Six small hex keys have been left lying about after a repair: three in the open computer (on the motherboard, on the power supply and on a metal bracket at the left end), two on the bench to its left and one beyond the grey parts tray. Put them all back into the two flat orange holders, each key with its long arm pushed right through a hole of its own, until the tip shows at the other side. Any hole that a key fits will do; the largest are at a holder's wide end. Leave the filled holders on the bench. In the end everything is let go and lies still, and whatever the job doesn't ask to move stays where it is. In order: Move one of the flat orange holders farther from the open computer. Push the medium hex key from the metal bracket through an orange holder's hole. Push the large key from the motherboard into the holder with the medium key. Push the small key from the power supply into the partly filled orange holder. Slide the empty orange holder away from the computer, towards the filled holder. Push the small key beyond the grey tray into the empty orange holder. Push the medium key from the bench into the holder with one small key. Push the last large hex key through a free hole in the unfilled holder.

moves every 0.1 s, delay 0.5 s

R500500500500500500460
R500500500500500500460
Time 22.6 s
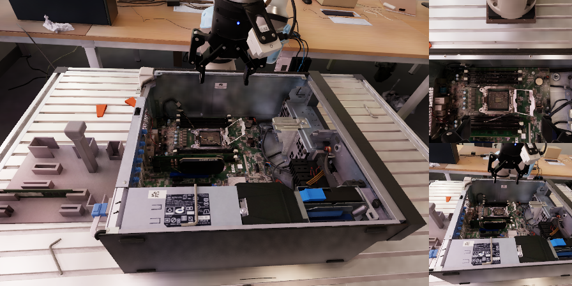C546 R509574367496599512600503507087

R500500500500500500460
R500500500500500500472
R500500500500500500486
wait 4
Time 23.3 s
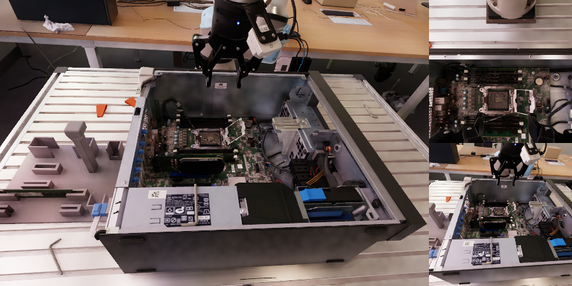C546 R509574367496599512600503507053

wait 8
R495500498
R480500495499501499500
R458500490498503498500
R436499489497505498500
R419499491496506498500
R406499499495506498500
R399500509495506498500
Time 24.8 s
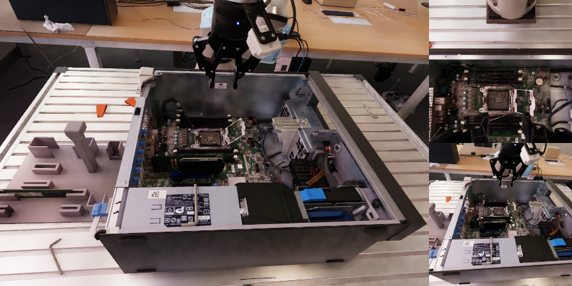C546 R508574367496599512600503507045

R400500520495506499500
R406499528495505500500
R419499532495505501500
R436499530497504501500
